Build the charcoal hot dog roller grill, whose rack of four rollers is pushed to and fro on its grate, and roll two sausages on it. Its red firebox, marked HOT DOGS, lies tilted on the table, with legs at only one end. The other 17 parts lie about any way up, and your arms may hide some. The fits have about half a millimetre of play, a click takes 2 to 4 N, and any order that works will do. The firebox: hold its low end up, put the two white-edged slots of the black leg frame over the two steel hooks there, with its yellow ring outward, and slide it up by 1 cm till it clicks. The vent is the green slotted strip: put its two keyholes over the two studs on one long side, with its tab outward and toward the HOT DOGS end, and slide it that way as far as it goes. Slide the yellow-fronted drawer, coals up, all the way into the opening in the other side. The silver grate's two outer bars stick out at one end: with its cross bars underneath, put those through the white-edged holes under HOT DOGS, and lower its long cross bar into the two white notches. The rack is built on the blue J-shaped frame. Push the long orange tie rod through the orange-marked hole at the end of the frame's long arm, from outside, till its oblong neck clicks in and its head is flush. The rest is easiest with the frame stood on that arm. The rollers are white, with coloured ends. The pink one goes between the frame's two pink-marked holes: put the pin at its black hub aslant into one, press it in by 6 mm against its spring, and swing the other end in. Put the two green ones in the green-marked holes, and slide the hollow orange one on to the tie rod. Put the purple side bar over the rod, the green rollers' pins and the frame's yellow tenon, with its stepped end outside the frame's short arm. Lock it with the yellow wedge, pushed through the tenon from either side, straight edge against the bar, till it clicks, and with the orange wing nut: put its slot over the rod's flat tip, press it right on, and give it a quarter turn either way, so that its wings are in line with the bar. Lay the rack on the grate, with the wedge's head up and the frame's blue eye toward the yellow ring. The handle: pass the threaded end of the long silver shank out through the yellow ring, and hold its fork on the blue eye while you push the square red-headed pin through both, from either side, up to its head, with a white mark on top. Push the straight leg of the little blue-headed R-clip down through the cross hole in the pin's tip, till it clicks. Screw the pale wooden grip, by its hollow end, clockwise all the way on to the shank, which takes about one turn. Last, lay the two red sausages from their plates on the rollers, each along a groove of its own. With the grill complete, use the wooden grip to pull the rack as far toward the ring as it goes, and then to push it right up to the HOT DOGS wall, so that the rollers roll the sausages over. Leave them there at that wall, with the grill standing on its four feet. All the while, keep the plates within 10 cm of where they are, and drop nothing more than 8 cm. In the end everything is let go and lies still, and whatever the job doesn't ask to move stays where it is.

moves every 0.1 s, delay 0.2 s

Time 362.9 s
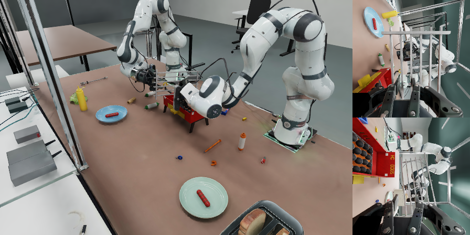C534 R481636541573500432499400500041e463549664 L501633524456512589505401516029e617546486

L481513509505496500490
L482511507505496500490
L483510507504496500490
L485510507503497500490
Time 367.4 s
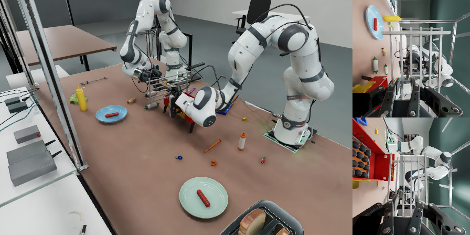C534 R488635539575501434501400500041e465549662 L491642532447500585500400500029e607554484

R503504485499504498500
R503504484499505499500
R502505484499505499500
R502505485499504499500
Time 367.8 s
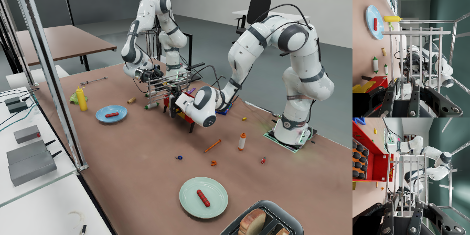C534 R490634537576501434501400500041e466549662 L491642532447500585500400500029e607554484

R500505487499504499500
R499505488499504498500
R498505488499504498500
R498505488499504498500
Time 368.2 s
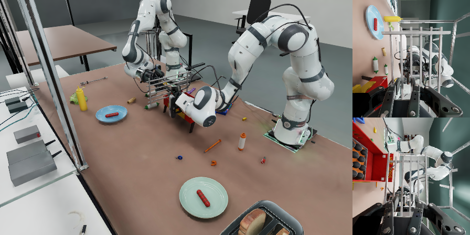C534 R491634536575501434501400500041e466549661 L491642532447500585500400500029e607554484

R498505489499504498500
R498505489499504498500
R498505489499504498500
R498505489499504498500
R498505489499504498500
R499505490499503499500
R498505493
R497503496
R497501498
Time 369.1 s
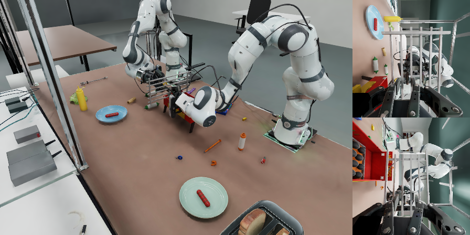C534 R491635534574500432499400499041e466549661 L491642532447500585500400500029e607554484

R497500499
R497499499
R497500499
R497500500
R498500500
R498500500
R498500500
R498500500
R498500500
R498500500
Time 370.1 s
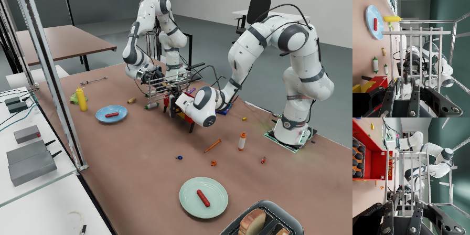C534 R491636534574500432499400499041e465550660 L491642532447500585500400500029e607554484

R498500500
hold
hold
R501500499
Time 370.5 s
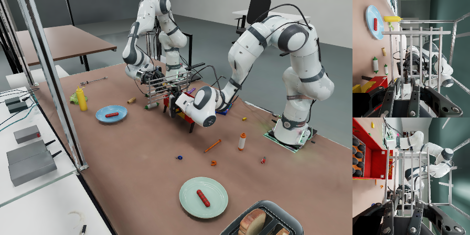C534 R490636533573500432500400501041e465550660 L491642532447500585500400500029e607554484

R502499497
R502500497
R501500498
hold
hold
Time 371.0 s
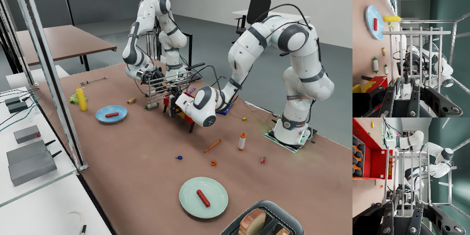C534 R491635533573499432500400501041e465550660 L491642532447500585500400500029e607554484

hold
R501500497
R502500496
R503500496
R503500497
R502500498
hold
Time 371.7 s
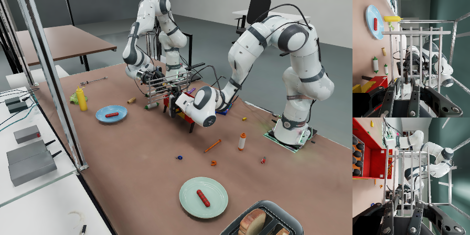C534 R491635532573499432500400501041e465551660 L491642532447500585500400500029e607554484

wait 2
R503501498
R505501497
R504501498
R503500498
R502500499
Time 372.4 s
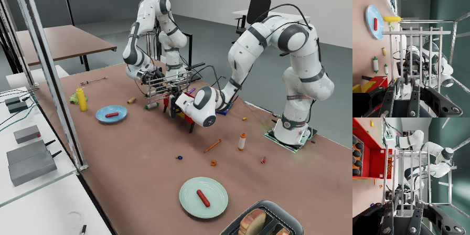C534 R491635532573499432500400501041e465551659 L491642532447500585500400500029e607554484

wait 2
R503500498
R504500497
R504500497
R503500498
R502500499
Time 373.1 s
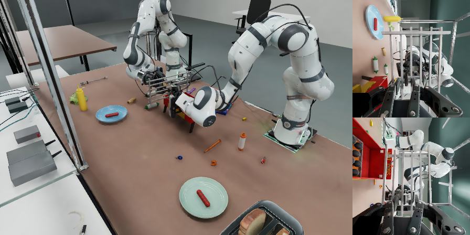C534 R492635531573499432500400501041e465551659 L491642532447500585500400500029e607554484

R502500499
R502500499
R502500499
R502500499
R502500499
R502500499
R503500500
R503500500
R503499500
R503499500
R503499500
R503499500
R503499500
R503499500
R503499500
R503499500
R503499500
R503499500
R503499500
R503499500
R503499501
R503499501
R503499501
R503499501
R503499501
R503499501
R503499500
R503499500
R503499501
R503499501
R503499501
R503499501
R503499501
R503499501
R503499501
R503499501500500500460
R503499501500500500460
R503499501500500500460
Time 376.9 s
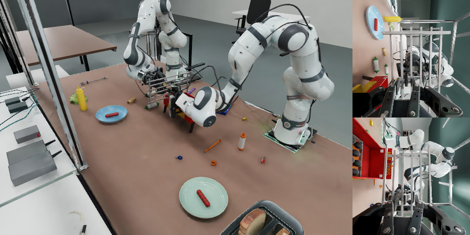C534 R492636531573500431500400501041e465551659 L491642532447501585500400500029e607554484

R500499501500500500471
R500499501500500500471
R500499501500500500471
R500499501
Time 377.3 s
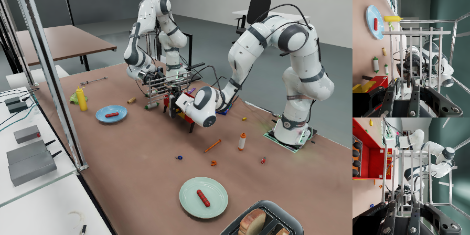C534 R493636530573500431500400501029e465551659 L491642532447501585500400500029e607554484

R500499501
R500498501
R500498501
R500498501
R500498501
R500498501
R500499501
R500498501
R500498501
R500499501
R500499501
R500498501 L499499501501500500514
R500499501 L499499501501500500514
R500498501 L499499501501500500514
R500499501 L499501499500499500507
R498500502 L499501497
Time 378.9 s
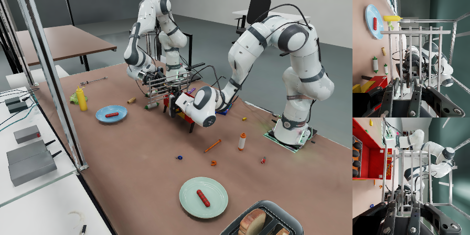C534 R493635530573499432500400501029e465551659 L491642533448500585500400500039e607554484

R498500502 L499501497
R498500502 L499501497
R498500502 L499501497
R497500502 L499501497
R497500502 L499501497
R497500502 L499501497
R498500502 L500501497
R498500502 L500501497
R498500502 L501501498
R498500502 L501501498
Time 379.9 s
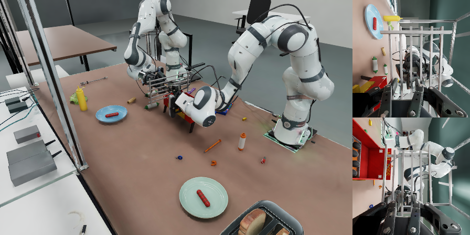C534 R494635530573499431500400501029e466551658 L491642533447500585500400500043e607554484

R498500503 L501501498
R498500503 L501501498
R498500503 L501501498
R498500503 L501501498
R498500503 L501501498
R498500503 L501501498
R498500503 L502501498
R498500503 L502501499
R499500503 L502501499
R500499502 L502501500
R501498502 L502501500
R501498502 L502501500
R501498502 L502501500
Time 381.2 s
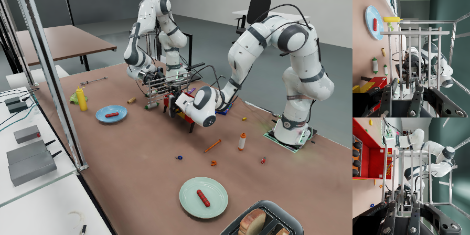C534 R493636530572500431500400500029e465551659 L490642532446500584500400500043e607554484

R501498502 L502501500
R501498502 L502501500
R501498502 L502501500
R501498501 L502501500
R501498501 L502501500
R501497501 L502501500
R501498501 L502501500
R501497501 L502501500
R501497501 L502500500
R501498501 L503500499
R501497501 L504500497
R501497501 L506499493
R501497501 L508498490
R501498501 L512497486
R501497501 L515496484
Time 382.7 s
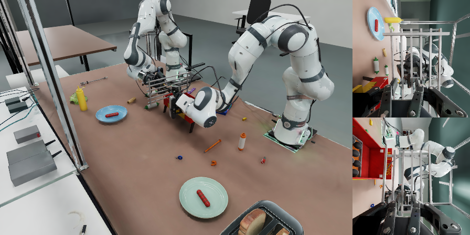C534 R493636530572500431500400500029e465551659 L491643531446500584499400500043e607554484

R501498501 L515495485
R501498501 L514495486
R501498501 L513495489
R501498501 L512495491
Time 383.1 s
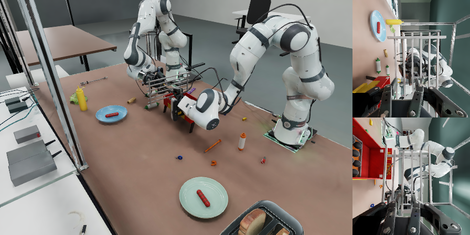C534 R493636530572500431500400500029e465551659 L493643527445501584499400500043e608553483

R501498501 L512495493
R501498501 L511495495
R501498501 L511495494
R501499502 L511495493
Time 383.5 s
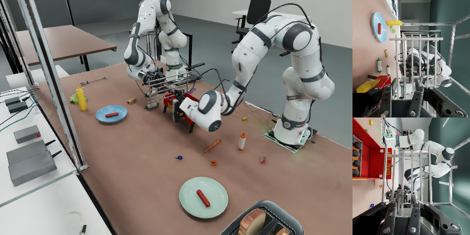C534 R493636530572500431500400500029e465551659 L495643524445500584499400500043e609553482

R501499502 L509495495
R502500502 L508495496
R501500501 L507495499
L507495500
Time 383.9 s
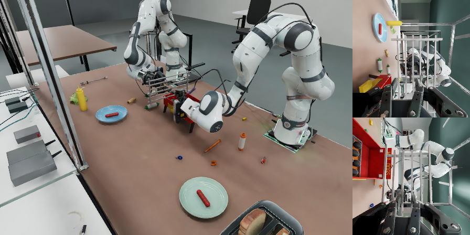C534 R493635530572500431500400501029e466551659 L496643522445501584499400500043e609552481

L506495500
L506495500
L505496500
L504497500
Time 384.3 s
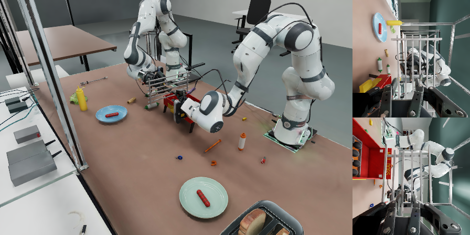C534 R493635531572500431500400501029e466551659 L496643522446500584500400500043e610552481

L504497500
L504497500
L504497500
L504497500
L503497500
L503497500
L502498500
hold
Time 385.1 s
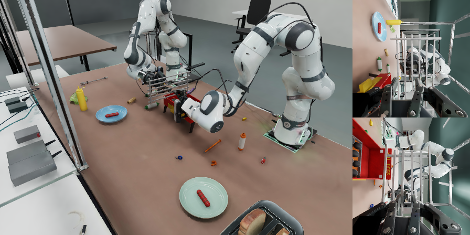C534 R493635531573500431500400501029e466551659 L497642522446500584500400500043e610552481

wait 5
R501477502 L500478501
R500454503 L500457501500501499500
R501441505 L504452504499503497500
R501436508 L510456506498504495495
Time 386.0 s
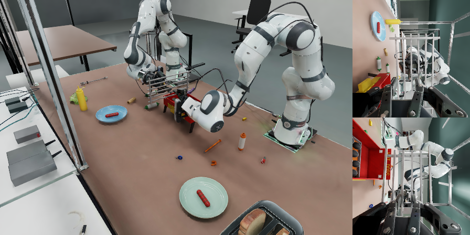C534 R493633531573499432499400501029e466550660 L497640522447500585501400500043e612551481

R503440511 L514466508497505494495
R503458511 L512482506498503494500
R503463512 L514494507496504492500
R503464511 L517502509495505490500
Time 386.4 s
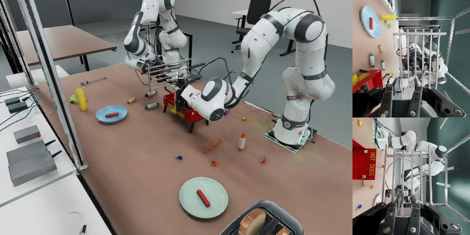C534 R493615531573498432499400502029e472543667 L500627524451502587498400502038e619545485

R503459511 L519505511494507489500
R502465509 L513503509495505491500
R504462511 L516503509493505490500
R506459513500500501490 L519505509491506489500
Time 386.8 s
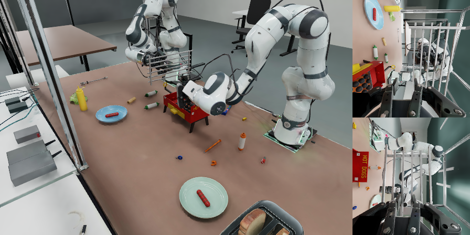C534 R495605534574499432500400501029e477539674 L506626526458509590491401506038e623542487

R507457514 L522506509490507488500
R514458516498498505490 L527507508488507485500
R520462519496497509490 L532508508486508483500
R528474520493494514490 L535509504483507482500
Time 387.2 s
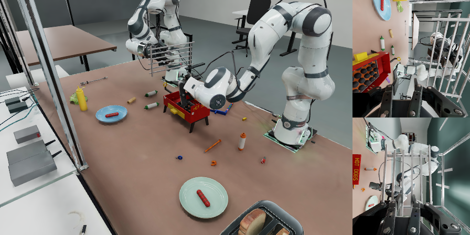C534 R497594537574499433501400502029e483536680 L514628528468520593482403515038e627540489

R532483520491492517490 L537509501481507482500
R534492519489490519490 L536508496480505483500
R534496517487489520490 L535508493479504484500
R533498516485489521490 L533507488478502485500
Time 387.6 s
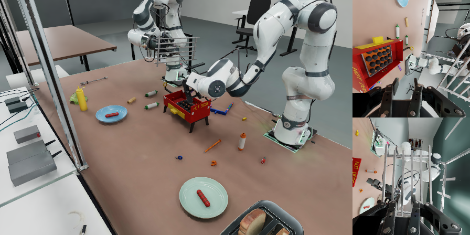C534 R505587543579506439514401508029e489533687 L526631529483540590467412533038e634537492

R532498516484488521490 L531507485477501486500
R531497516483488520490 L529505482477499487500
R530496517483488520490 L527503479476498488500
R529495517483487520490 L525501476476496490500
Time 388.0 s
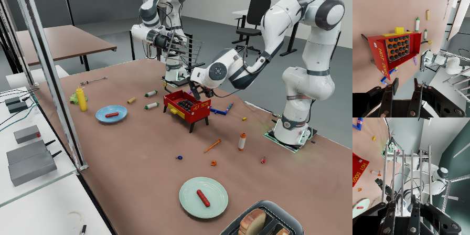C534 R516589549584516448532408522029e493533690 L538634524497561579456428553038e642535496

R527495518483487520490 L522499473475495492500
R526494518482486519490 L520496471475494493500
R525493517482486518490 L518494468474493495500
R524493517481486518490 L515491466474492497500
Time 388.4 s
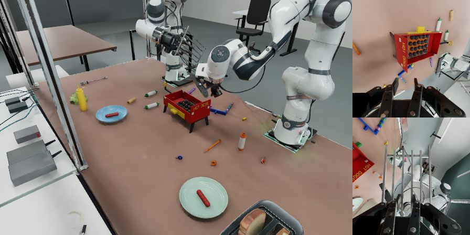C534 R524591555586527457545420540029e496532692 L547636515504579561448449569038e651533501

R522493516481485518490 L513489464474492498500
R521493516481485517490 L511486463475491500500
R520492516481485517490 L508484462476490502500
R519491516481484516490 L505483464478490504500
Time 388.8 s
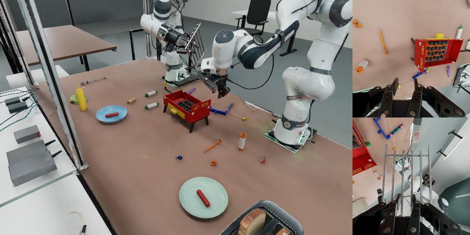C534 R531593561586537466550436558029e499532696 L554634504507592538441473576038e660533505

R518490516481484516490 L503483467479491505500
R517489515480483516490 L498493474483492505500
R516489515480483515490 L494502480487493505500
R515488513481483514490 L489520489492496504500
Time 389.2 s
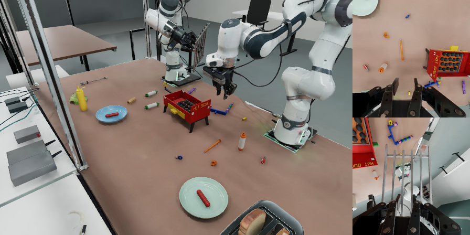C534 R537594567584547473549455575029e502532699 L557631492504599516435490575038e667534510

R513487512482484513490 L485533494496497503500
R511487508485487510490 L484534498498498502500
R509486506486488509490 L484539500
R508486506486488508490 L482543502
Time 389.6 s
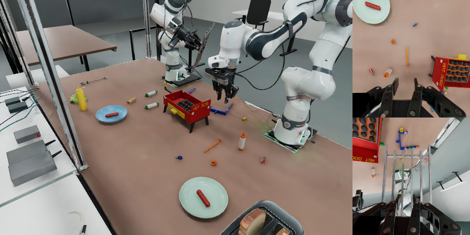C534 R540595572580556479541474587029e505532702 L557636488500600507432495573038e669534512

R508485506485487509490 L482547503
R507485503488490506490 L483536503
R508484503488490506490 L485536503
R508484504488489507490 L487538503
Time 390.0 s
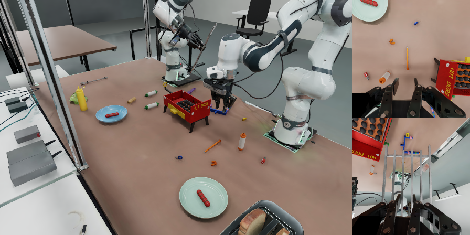C534 R542596576577562482533486593029e507533705 L556648487500600506432496573038e663534510

R508485505486487508490 L488542502
R508484506485486509490 L492548503
R507484506484484509490 L494550503
R506484505485486508490 L494543503
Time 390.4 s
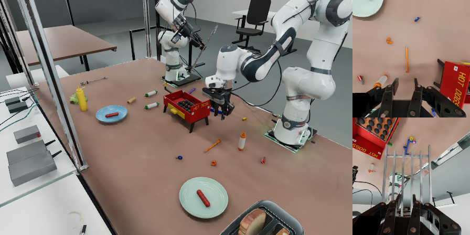C534 R543596578573566484524496597029e509533707 L556660487500600506432496573038e657533507

R503485503484484508490 L495540502
R500487502483483509490 L496538502
R495489500481480510490 L496532502
R492490499480479510490 L496528502
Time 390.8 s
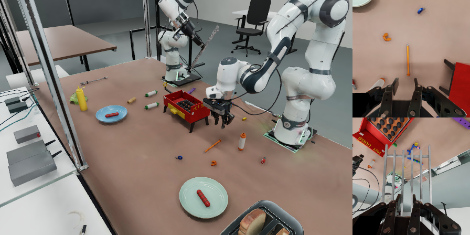C534 R544596581568572486510509599029e510533709 L558672487500600506432496573038e649533503

R490490497480479510490 L493518502
R489490496480478509490 L491510502
R488490495480478509490 L489504502
R486489494480478509490 L489502502
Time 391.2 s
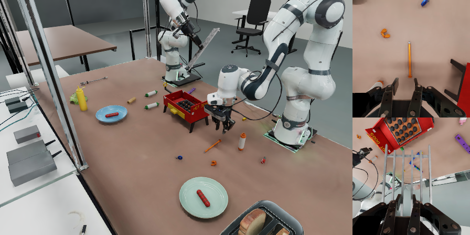C534 R540599583562577488488524596029e511534710 L560680487501600506432496573038e645534501

R485489493480478509490 L489501502
R485489492480478510490 L489501502
R486489491480477510490 L489501502
R487488491480477510490 L489502502
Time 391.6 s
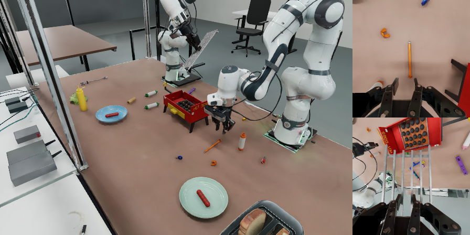C534 R536601583556582489465535587029e510534710 L560680487501600506432496573038e644534500

R487488491481477509490 L489502502
R486488491481476509490 L490502503
R486488491482476509490 L491502503
R486488491482476509490 L491502503
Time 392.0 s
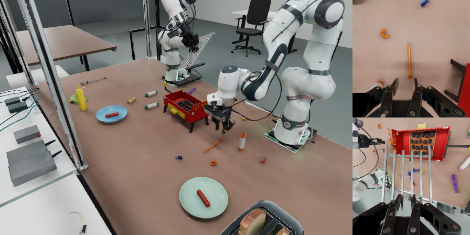C534 R530603583549586489443542571029e510534710 L559680487500600506432495573038e644534500

R486488491483476509490 L491502502
R486487491483475509490 L491502502
R486487491484475510490 L491502502
R486487490484474510490 L491502502
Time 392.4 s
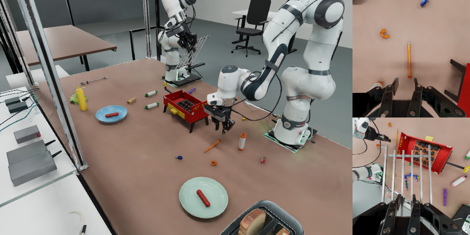C534 R525604583543590489425542550029e510533710 L559680487500600506432495573038e644534500

R486487490484474510490 L491502502
R486487489485474509490 L492502502
R486487489485474509490 L492502502
R486487489486474509490 L494501502
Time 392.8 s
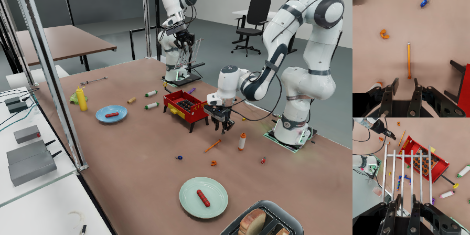C534 R520605583535593489411537526029e509533711 L559680487499600506431495573038e644534500

R486487489486474509490 L496500502
R486487489487473509490 L498499501
R486487489487473510490
R486487489488473510490
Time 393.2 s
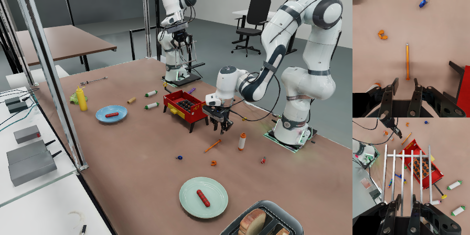C534 R514605583528595488404528500029e509533711 L557681488499600507431495572038e642535499

R486487488489473510490
R487487488489473509490
R487487488490473509490
R488487487490474508490
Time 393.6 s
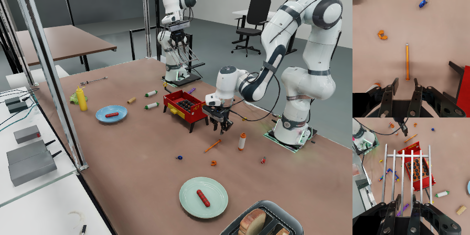C534 R509606582520597487405517474029e508533711 L557681488499600507431495572038e642535499

R491491485491477507490
R494494482492479506490
R499508475493484504490
R504521468494487502490
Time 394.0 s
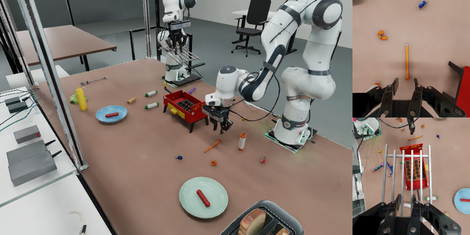C534 R504605582514598486412506453029e507533711 L557681488499600507431495572038e642535499

R506520470495491500490
R509527468497493499490
R511531466497494499490
R512535464497495498490
